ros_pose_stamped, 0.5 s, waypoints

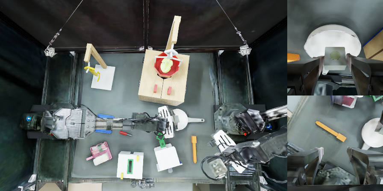R -114 -280 212, -14 22 -97, 85 53 -1, 42. L 12 -153 63, 12 -51 -86, 98 21 1, 37. Camera -1 1 881, 17 2 -98, 0 -100 -2
right_pose: {position: {x: -0.1141, y: -0.2804, z: 0.2115}, orientation: {x: -0.481, y: -0.867, z: -0.061, w: 0.116}}
right_gripper: {position: 0.0418}
left_pose: {position: {x: 0.0116, y: -0.1525, z: 0.0629}, orientation: {x: 0.605, y: 0.750, z: -0.167, w: 0.211}}
left_gripper: {position: 0.0371}

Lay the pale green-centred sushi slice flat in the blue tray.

right_pose: {position: {x: -0.1136, y: -0.2814, z: 0.2108}, orientation: {x: -0.478, y: -0.869, z: -0.057, w: 0.113}}
right_gripper: {position: 0.0415}
left_pose: {position: {x: -0.0334, y: -0.0951, z: 0.1220}, orientation: {x: 0.556, y: 0.812, z: -0.123, w: 0.126}}
left_gripper: {position: 0.0318}
